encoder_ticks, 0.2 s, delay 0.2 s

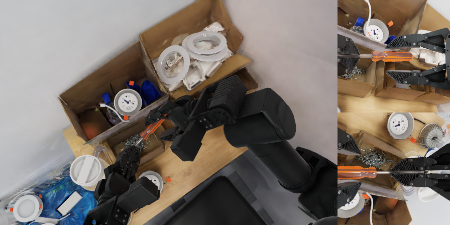R joints 1 -8 12 -132 60 5 94, 390 -47 170, 32 49 -81, 85 23 48, 49. L joints -12 54 -45 -148 -3 52 -21, 373 38 164, 53 -59 -60, -83 -23 -51, 6. Camera 236 30 816, 24 -20 -95, -60 -80 1
2061,1955,2179,545,2727,2103,3122,49,1906,2661,1536,367,2010,2645,1805,6

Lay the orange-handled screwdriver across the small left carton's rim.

2061,1955,2179,545,2727,2103,3122,7,1906,2661,1535,367,2011,2645,1803,0
